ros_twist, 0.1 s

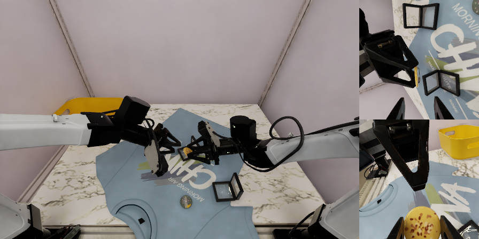R 233 -46 149, 2 98 -22, 99 -5 -16, 42. L 232 13 170, 11 -82 -56, -8 56 -83, 35. Camera -86 -1 561, 77 -1 -64, 0 -100 1

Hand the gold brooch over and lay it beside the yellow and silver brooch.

right_twist: {linear: {x: -0.011, y: 0.001, z: -0.014}, angular: {x: -0.03, y: 0.01, z: 0.02}}
right_gripper: {position: 0.039}
left_twist: {linear: {x: -0.003, y: -0.031, z: -0.012}, angular: {x: 0.00, y: 0.00, z: 0.00}}
left_gripper: {position: 0.034}
